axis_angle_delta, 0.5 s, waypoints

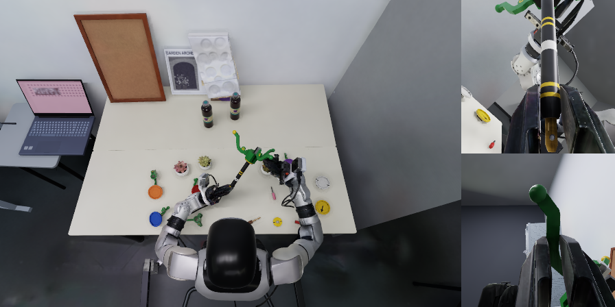R 308 -93 350, 12 71 70, 99 -11 -5, 10. L 264 17 188, 20 -83 51, -67 26 69, 15. Camera -9 14 1030, 44 1 -90, 3 -100 1

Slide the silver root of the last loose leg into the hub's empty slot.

right position: -0.1 -0.4 -0.5; rotation: 0.53 -0.54 0.65 4.0; gripper: 0.0
left position: 0.0 0.0 0.0; rotation: 0.96 -0.14 0.25 0.1; gripper: 0.0
